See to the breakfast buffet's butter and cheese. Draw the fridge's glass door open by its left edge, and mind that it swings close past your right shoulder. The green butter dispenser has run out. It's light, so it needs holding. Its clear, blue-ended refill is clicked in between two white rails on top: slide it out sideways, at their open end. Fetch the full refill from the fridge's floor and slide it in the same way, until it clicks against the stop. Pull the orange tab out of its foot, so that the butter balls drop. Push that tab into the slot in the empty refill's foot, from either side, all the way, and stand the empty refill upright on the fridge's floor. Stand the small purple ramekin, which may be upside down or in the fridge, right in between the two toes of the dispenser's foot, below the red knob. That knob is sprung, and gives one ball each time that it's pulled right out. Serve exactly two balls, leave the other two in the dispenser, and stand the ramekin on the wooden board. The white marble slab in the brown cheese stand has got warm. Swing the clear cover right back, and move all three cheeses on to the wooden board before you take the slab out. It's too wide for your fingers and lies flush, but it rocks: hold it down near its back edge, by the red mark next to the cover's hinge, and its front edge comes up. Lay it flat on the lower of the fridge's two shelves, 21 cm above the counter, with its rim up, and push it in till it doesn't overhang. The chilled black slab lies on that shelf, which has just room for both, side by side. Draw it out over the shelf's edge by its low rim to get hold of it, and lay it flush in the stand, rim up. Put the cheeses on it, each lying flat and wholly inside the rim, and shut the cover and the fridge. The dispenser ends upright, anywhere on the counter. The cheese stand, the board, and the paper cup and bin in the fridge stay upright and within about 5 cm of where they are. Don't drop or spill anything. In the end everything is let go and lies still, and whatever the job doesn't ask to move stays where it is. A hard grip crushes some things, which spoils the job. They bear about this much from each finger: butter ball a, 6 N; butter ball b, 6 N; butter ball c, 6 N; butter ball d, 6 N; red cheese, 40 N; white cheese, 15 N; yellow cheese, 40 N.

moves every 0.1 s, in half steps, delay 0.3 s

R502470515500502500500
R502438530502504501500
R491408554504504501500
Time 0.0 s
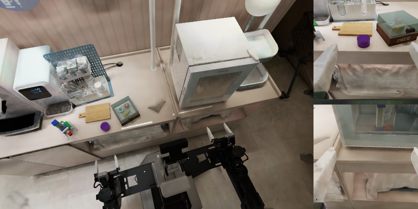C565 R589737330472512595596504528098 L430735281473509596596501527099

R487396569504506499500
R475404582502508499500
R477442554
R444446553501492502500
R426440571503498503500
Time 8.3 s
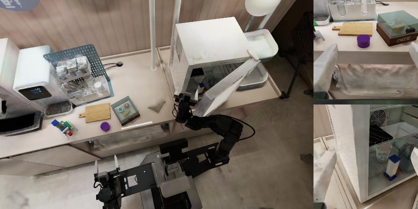C565 R547707377527506596596501473097 L430735281473509596596501527099

R536498444500484500500
R546494448500488500500
R558492454502490501500
R566494458502492501500
R571502462500494500500
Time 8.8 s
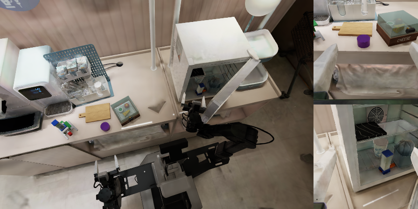C565 R555706364516506599599502484097 L430735281473509596596501527099

R572504464499494502500
R579506478500504500500
R583504492500514500500
R589504500501524498500
R593502503501530498500
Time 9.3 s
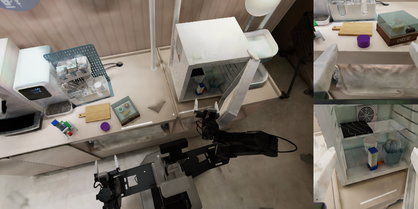C565 R571705355511506599599503489097 L430735281473509596596501527099

R596502500500534500500
R597502494500536500500
R598500490500538500500
R597500488499542498500
R597500481499544498500
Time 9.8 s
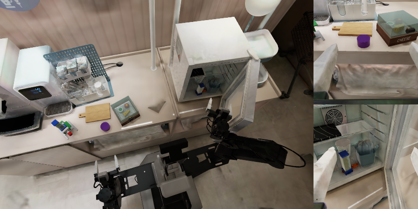C565 R592706355532505595595502468097 L430735281473509596596501527099

R596500475500544500500
R588498475500542500500
R581498477501542498500
R572498481501540498500
R567500483500538500500
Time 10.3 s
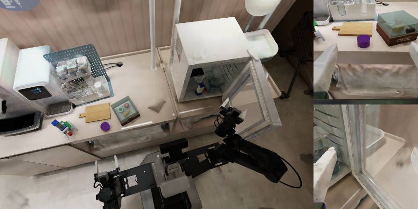C565 R615707351562506578578500437097 L430735281473509596596501527099

R563502482498536499500
R564500478499536498500
R553500480501530498500
R545500481500524500500
R523502492498512499500
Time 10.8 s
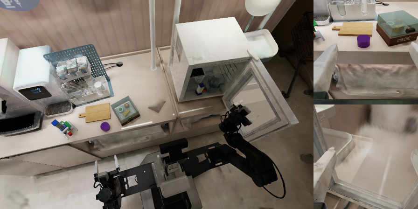C565 R632706345584505554554500416097 L430735281473509596596501527099

R509500498
hold
hold
hold
L492476527496500499500
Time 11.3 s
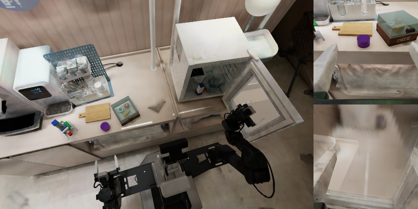C565 R639706342590505542542500409097 L430735281473509596596501527099

L485450554492500498500
L480450586484500498500
L481460605482502497500
L485484620482502497500
L498500628482506499500
L499528624482502499500
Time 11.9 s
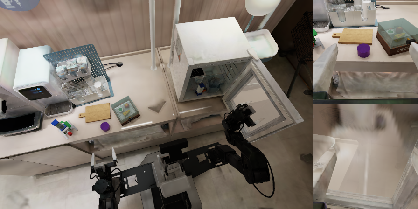C565 R639706342591505542542499409097 L426725292472513595596501528099

L503540623485502500500
L512562615484502500500
L518574607484502500500
L547582577490494499489
L571588551494486498489
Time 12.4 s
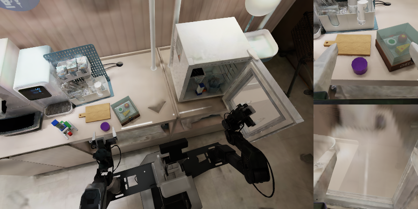C565 R639706342590505542542499409097 L425725319473521594596504527099

L599596534493488496482
L605596531493486496487
L605590531497486497482
L605588531499484498488
L592578526499486498483
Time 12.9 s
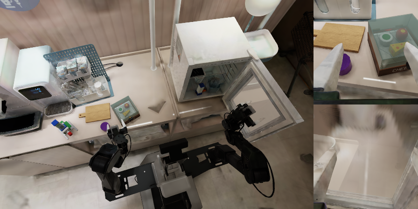C565 R639706342590505542542499409097 L434742336463527589592503538084

L581564523498490499488
L553542517498492499494
L538528513
L517512507
L508506502
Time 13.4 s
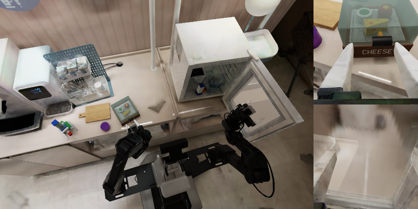C565 R639706342590505542542499409097 L456762342449529581585500553056

hold
hold
L499504504500498500500
L495506509
L486512521
L477516531500496500500
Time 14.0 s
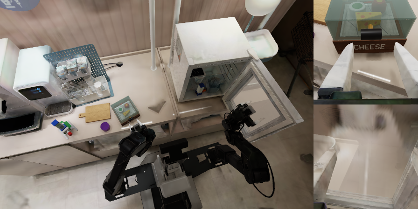C565 R639706342590505542542499409097 L459764344449530581584500554056

L469520537
L468520539
L477512525
L487506511
L497500503500498500471
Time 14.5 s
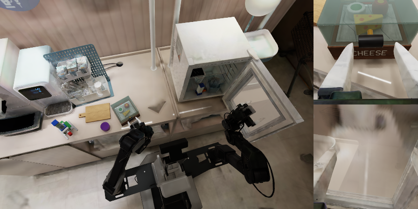C565 R639706342590505542542499409097 L456767350448530580584500555056

L499500502500498500471
L498500501500500500483
hold
hold
hold
